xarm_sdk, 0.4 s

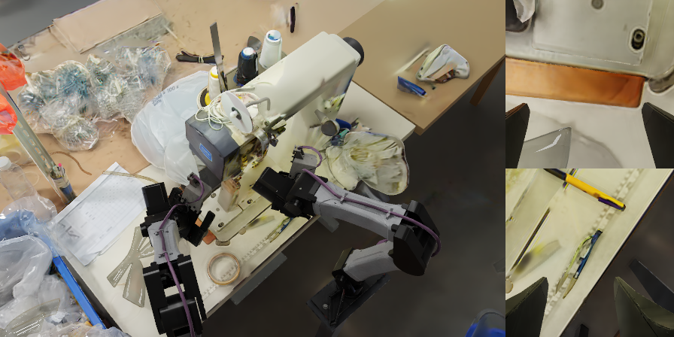R 240 -228 147, 44 -50 -74, -80 -60 -6, 50. L 395 -10 64, 17 -69 -71, -98 -22 -2, 86. Camera -175 246 1255, 42 -35 -84, -63 -77 0
right.set_servo_cartesian([239.9, -228.1, 146.9, -175.1, -41.7, -56.1])
right.set_gripper_position(493)
left.set_servo_cartesian([395.2, -10.4, 63.7, -178.1, -44.9, -78.6])
left.set_gripper_position(845)

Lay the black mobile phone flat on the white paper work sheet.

right.set_servo_cartesian([242.2, -220.5, 118.4, -173.0, -40.3, -70.6])
right.set_gripper_position(487)
left.set_servo_cartesian([452.0, -37.6, 79.9, -175.0, -55.2, -84.2])
left.set_gripper_position(850)
